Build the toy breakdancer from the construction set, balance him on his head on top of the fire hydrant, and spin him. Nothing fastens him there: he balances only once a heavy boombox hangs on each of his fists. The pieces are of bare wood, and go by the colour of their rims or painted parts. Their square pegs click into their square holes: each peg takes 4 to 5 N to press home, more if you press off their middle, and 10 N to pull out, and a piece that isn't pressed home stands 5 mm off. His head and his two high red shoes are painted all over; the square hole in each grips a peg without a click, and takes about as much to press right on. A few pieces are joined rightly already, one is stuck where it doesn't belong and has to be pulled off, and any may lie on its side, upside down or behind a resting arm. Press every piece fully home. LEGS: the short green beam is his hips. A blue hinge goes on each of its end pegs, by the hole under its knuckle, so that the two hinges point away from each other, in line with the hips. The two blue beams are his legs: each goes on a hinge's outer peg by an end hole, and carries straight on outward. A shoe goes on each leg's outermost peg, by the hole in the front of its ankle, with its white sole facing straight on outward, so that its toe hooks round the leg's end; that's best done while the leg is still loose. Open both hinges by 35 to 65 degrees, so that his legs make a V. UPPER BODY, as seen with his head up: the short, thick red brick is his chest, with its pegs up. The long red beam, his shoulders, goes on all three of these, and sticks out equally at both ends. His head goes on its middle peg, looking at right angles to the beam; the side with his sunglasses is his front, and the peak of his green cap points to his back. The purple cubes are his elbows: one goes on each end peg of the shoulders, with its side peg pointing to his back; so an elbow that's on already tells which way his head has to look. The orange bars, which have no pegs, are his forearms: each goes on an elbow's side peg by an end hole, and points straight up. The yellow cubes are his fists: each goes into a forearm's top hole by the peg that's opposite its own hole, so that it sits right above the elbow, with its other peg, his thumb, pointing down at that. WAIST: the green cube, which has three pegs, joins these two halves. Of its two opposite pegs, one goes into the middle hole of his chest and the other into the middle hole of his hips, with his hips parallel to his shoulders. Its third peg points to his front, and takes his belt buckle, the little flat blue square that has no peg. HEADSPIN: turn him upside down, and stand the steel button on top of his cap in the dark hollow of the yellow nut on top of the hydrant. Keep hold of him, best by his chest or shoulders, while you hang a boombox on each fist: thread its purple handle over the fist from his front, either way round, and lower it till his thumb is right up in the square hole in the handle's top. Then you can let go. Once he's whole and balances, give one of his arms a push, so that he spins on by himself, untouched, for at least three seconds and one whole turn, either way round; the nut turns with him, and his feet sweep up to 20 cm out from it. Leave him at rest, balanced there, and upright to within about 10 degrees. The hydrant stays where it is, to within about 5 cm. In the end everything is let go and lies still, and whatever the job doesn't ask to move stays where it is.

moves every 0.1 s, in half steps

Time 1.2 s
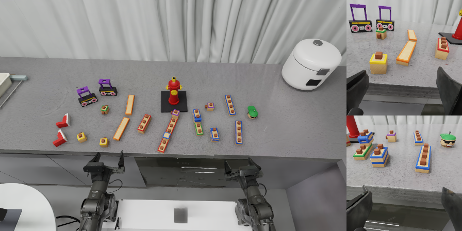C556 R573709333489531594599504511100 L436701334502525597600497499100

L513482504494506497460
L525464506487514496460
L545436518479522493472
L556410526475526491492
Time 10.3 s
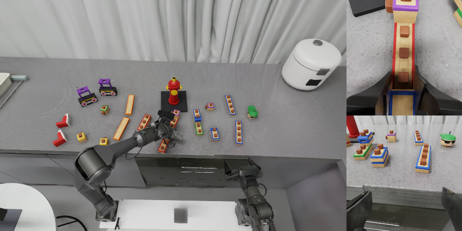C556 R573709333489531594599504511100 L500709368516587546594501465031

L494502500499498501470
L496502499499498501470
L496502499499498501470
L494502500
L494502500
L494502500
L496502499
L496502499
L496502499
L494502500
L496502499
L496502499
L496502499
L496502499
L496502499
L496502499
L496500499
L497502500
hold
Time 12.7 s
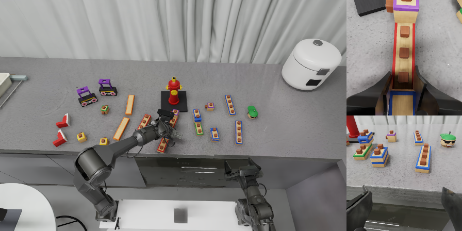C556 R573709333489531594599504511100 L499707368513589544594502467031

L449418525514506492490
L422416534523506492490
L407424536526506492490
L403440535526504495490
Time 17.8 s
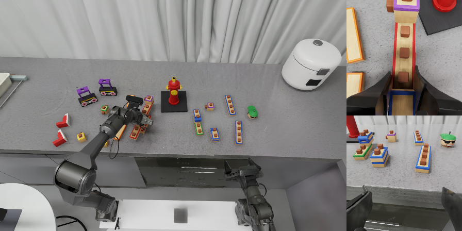C556 R573709333489531594599504511100 L468696379516586549595501468031

L513508493499504501490
L507506496
L503504497
hold
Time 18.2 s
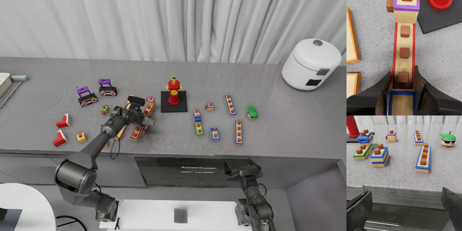C556 R573709333489531594599504511100 L469696378516586548594501467031

hold
hold
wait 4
L497504500
L499506499497500500490
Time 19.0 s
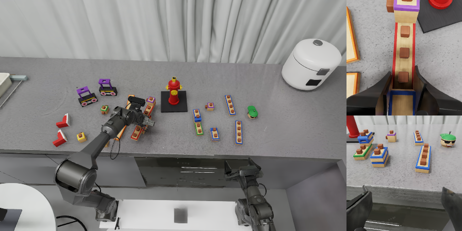C556 R573709333489531594599504511100 L469697378516586548594501466031

L497510500
L497512500496500501490
L497514500
L497512500
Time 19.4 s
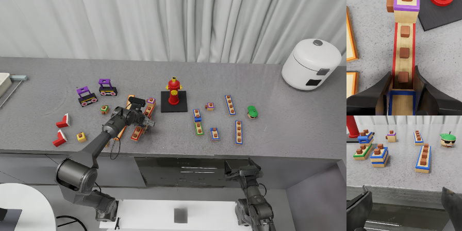C556 R573709333489531594599504511100 L469698378516587547594501466031

L497508500
L497508500
L496508499
L496508499
L496508499
L496508499
L496508499
L496508499
L497508497
L499506499
L500506497
L499506499
L499504499
L499504499
L496504499
L496506499
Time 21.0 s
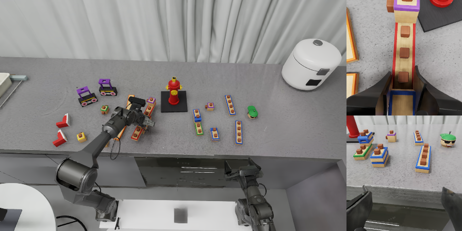C556 R573709333489531594599504511100 L469698379516587547594501466031

L494506497
L493504496
L493506496
L493506493
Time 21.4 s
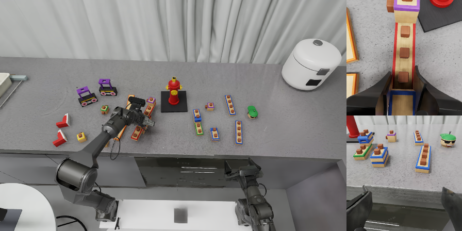C556 R573709333489531594599504511100 L469698379516587547594501466031

L494506491
L496506490
L497506489
L499506487
L500506489
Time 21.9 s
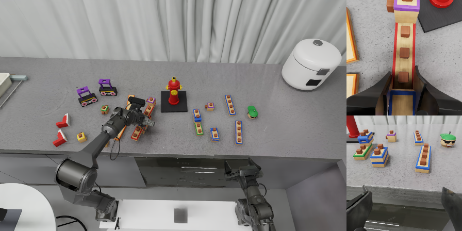C556 R573709333489531594599504511100 L469698379516586548594501466031

L500508489494498503490
L502508490494498503490
L503506492
L504508493
